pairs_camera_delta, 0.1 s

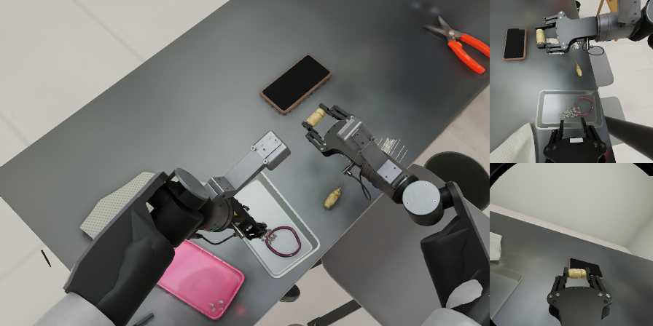R 139 -84 983, -61 -59 54, 69 -72 0, 40. L 13 99 919, 39 17 91, 63 67 -39, 39. Camera 965, 0 -44 -90

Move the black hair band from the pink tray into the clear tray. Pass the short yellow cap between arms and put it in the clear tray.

R: position x=-14 y=+6 z=-4 rotation rx=+1.1 ry=-0.4 rz=-1.8 grip=-40 | L: position x=-22 y=-10 z=-16 rotation rx=+0.8 ry=+1.6 rz=-2.8 grip=+1
